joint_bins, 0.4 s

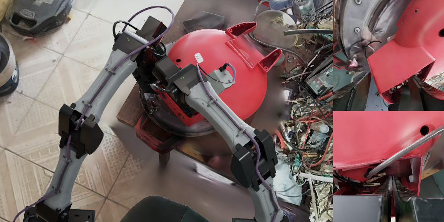R joints 42 122 116 -85 30 99, 345 -76 147, 33 -37 -87, -83 -55 -8, 2. L joints -29 136 139 -79 10 -64, 402 19 151, 13 -27 -96, 54 -79 29, 61. Camera -120 -18 1306, 35 2 -94, 6 -100 0

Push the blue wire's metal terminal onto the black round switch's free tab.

128 126 124 130 127 127 0 128 128 129 126 129 127 152
